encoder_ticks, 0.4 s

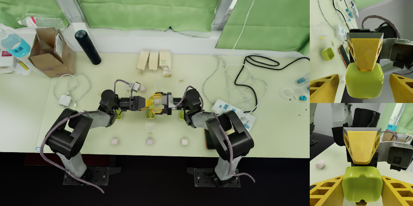R joints 24 115 46 68 -66 -16, 319 -2 160, 0 100 -1, 97 0 25, 43. L joints -23 116 45 71 67 -77, 319 8 157, 0 -100 -1, -24 -1 97, 68. Camera 70 -26 903, 32 1 -95, 1 -100 -1
2316,3359,2568,2816,1294,1863,43,1787,3366,2562,2855,2807,1176,68

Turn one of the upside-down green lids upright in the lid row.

2285,3299,2549,2696,1268,1787,30,1832,3335,2536,2854,2854,1187,68
